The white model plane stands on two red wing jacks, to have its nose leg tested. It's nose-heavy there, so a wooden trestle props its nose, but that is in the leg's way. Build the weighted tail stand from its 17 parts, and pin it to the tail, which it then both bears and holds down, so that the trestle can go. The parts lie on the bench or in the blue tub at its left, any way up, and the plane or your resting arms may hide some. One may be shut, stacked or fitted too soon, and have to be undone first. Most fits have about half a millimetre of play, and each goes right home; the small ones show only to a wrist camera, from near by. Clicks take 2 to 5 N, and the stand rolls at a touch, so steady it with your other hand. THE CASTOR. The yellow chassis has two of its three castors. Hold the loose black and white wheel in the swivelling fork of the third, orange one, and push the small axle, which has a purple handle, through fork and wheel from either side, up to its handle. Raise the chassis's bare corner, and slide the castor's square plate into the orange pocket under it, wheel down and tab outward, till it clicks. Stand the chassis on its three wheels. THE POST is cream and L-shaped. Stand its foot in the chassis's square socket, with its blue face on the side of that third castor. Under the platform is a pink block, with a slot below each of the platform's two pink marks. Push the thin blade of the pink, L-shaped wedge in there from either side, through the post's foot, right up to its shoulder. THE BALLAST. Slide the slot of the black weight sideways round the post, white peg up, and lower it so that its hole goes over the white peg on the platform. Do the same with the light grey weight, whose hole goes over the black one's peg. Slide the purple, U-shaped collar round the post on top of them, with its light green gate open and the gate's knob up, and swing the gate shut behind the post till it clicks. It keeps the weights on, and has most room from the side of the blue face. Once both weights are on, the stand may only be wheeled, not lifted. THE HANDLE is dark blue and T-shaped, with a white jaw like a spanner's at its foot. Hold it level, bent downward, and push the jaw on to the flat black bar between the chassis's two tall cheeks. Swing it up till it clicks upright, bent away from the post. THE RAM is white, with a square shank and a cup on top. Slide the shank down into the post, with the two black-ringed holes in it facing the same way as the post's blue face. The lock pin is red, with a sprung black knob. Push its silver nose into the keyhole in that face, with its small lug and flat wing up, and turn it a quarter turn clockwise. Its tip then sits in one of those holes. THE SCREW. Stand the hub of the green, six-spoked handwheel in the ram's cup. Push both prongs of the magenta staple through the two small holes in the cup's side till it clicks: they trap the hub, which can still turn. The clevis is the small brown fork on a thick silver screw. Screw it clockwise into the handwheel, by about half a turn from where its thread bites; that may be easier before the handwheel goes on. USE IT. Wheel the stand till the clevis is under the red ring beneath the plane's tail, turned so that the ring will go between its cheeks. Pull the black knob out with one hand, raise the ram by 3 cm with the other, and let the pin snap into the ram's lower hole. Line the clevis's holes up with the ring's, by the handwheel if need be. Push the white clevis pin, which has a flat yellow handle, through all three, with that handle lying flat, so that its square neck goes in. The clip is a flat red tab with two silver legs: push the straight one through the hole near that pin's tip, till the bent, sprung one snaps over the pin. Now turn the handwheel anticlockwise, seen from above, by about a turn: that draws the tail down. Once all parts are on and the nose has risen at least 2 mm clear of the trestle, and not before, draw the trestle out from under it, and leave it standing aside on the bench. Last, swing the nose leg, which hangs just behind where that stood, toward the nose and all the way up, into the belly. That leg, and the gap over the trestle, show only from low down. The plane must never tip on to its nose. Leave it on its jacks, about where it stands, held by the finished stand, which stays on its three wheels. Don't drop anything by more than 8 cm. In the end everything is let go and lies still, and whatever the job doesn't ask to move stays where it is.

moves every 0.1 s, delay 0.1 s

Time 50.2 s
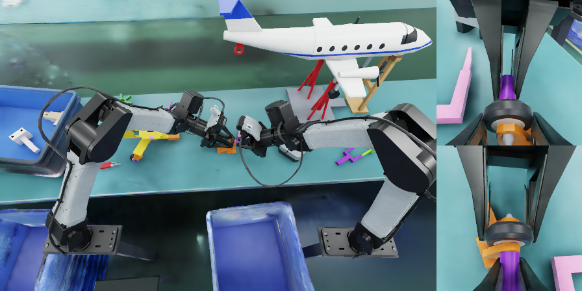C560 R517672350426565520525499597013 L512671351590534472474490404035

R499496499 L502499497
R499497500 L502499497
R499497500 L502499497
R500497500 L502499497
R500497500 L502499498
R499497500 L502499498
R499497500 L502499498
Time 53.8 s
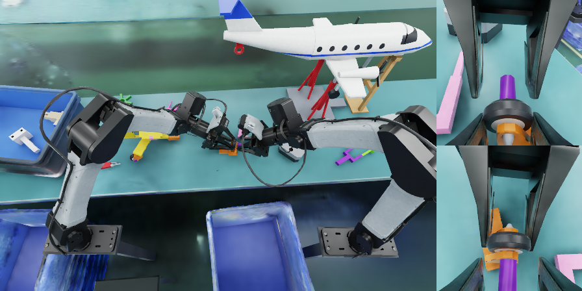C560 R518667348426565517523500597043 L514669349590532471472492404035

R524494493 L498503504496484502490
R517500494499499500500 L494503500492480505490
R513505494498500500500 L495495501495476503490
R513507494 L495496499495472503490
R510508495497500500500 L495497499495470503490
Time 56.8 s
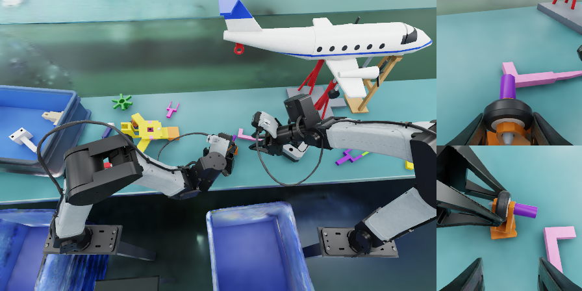C560 R527662346426564518523500597043 L510670348546534582589488455035

hold
hold
hold
L500501499500500501514
L500501499500500501507
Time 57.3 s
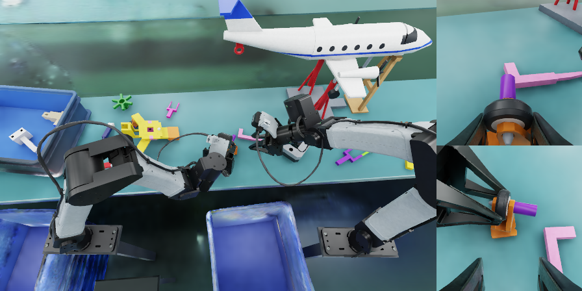C560 R527663346426564518523500597043 L510670348545533583589488456036

hold
hold
hold
hold
hold
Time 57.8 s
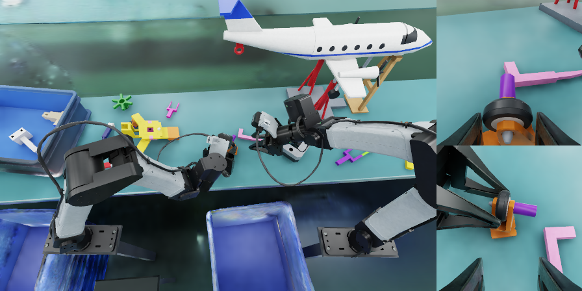C560 R527663346426564518523500597043 L510670348545534583589489456042

L500500500500500500516
L500500500500500500516
L500500500500500500508
hold
hold
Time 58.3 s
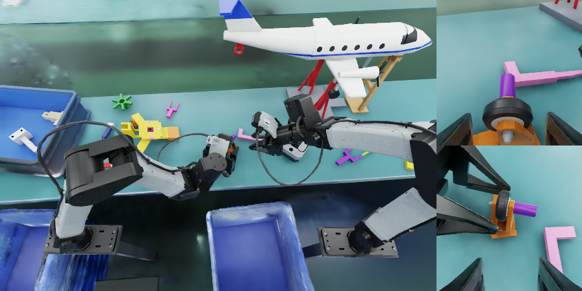C560 R527663346426564518523500597043 L510671348545534583589489456057

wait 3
L492495489
L484491477500499499500
L480486468
L482476469501500497500
L490475482501507497500
L494482493501514499500
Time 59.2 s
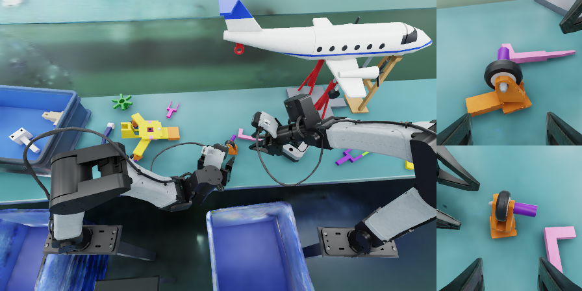C560 R527663346426564518523500597043 L506669338546535582588490454057

L497492500501522502500
L497497503501527505500
L498498503501530507500
L501496501501533506500
L502494499502535504500
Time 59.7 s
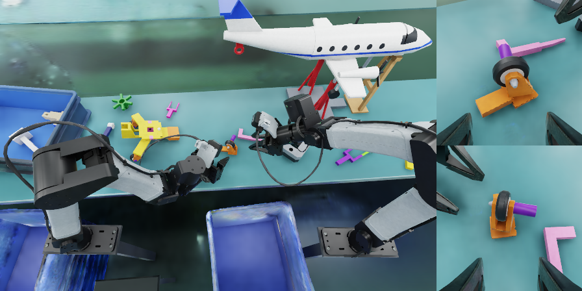C560 R527663346426564518523500597043 L502670340560539570577494437057

L501494497502536504500
L499493494502536503495
L498492492503537502495
L497489492503537501500
L497488492503536500500
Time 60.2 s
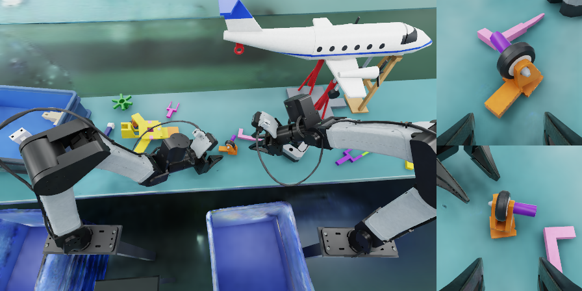C560 R527663346426564518523500597043 L498674344576548543551496414053

L501481495504536498500
L503478498505536496500
L502478499505536496500
L500482500505535496500
L502484501506529494500
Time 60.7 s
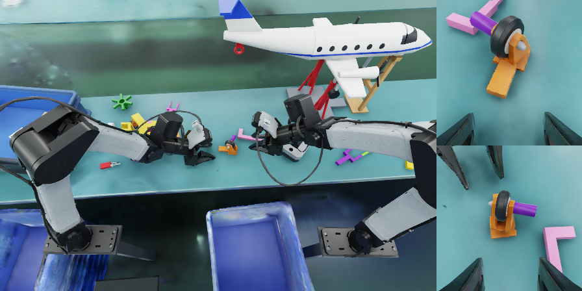C560 R527663346426564518523500597043 L495675345583555511518493402053

L503486502507522493500
L504488502506516493500
L503488504505513494500
L502490506504511495500
L501491508503510495500
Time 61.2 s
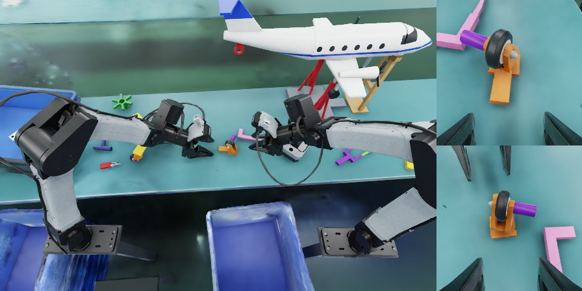C560 R527663346426564518523500597043 L495673347584554496498497400053

L501491507503508495500
L501492504502507495500
L501493501502505495500
L500494500501504496500
L500495500500504496500
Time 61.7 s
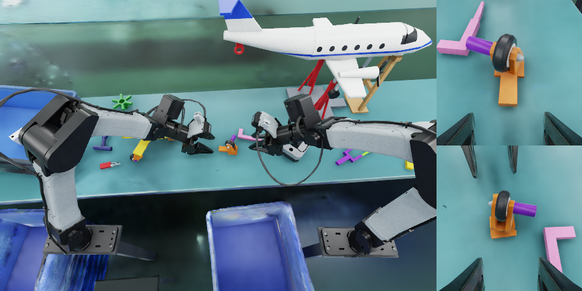C560 R527663346426564518523500597043 L495672349584553493493499400053

L500494500500504496500
L500495500500503497500
L500497500
hold
hold
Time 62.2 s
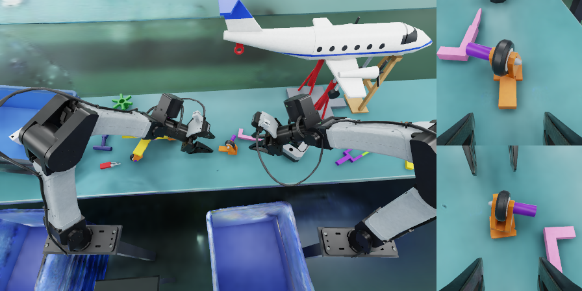C560 R527663346426564518523500597043 L495670349586551491490500401053

hold
hold
L508504500501501499500
L516508499501502498500
L515508498501502498500
